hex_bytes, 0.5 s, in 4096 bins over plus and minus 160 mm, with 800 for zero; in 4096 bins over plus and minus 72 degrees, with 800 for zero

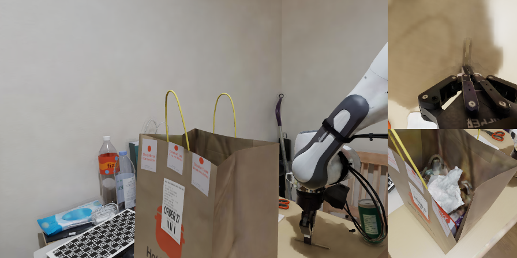R 337 478 756, 0 100 1, -57 0 -82, 5. Camera 491, -1 15 99, 100 4 0

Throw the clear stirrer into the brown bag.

7F88284ED81680477FFF2
